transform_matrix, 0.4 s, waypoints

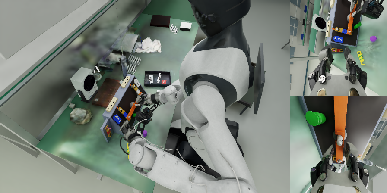R 355 60 118, 83 21 -51, 51 6 86, 36. L 291 309 248, 64 -59 -49, -71 -22 -67, 36. Camera 48 628 995, 26 -56 -79, -91 -41 0
right matrix: -0.212 0.511 0.833 0.355 0.975 0.056 0.213 0.060 0.062 0.858 -0.511 0.118; gripper: 0.036
left matrix: -0.286 -0.712 0.642 0.291 -0.773 -0.224 -0.593 0.309 0.566 -0.666 -0.486 0.248; gripper: 0.036

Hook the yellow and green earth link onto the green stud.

right matrix: -0.210 0.541 0.814 0.348 0.976 0.063 0.209 0.059 0.062 0.838 -0.542 0.121
left matrix: -0.286 -0.712 0.642 0.285 -0.774 -0.224 -0.593 0.313 0.566 -0.666 -0.486 0.220; gripper: 0.043
